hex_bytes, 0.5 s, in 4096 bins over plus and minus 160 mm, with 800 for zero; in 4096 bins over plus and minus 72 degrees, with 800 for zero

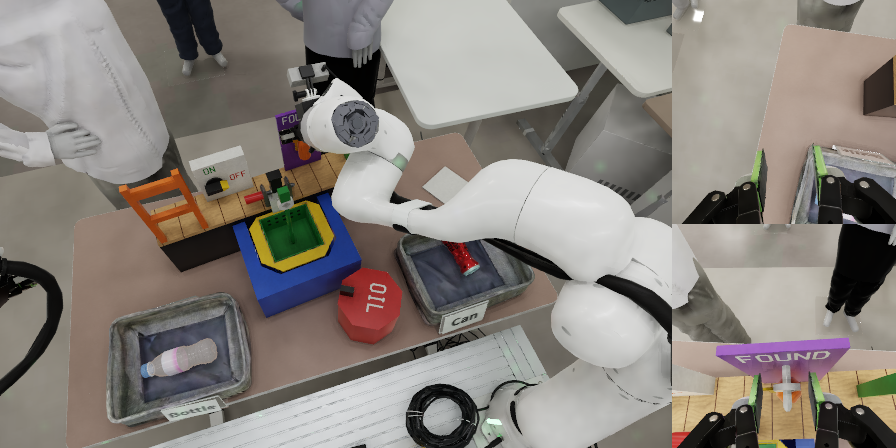R -76 675 638, -31 71 64, 92 5 39, 45. L -553 652 252, -29 85 45, 84 0 55, 42. Camera 988, 0 86 50, 100 0 0

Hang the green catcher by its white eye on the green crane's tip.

74F6B842074A8628667E0800800800800800800859
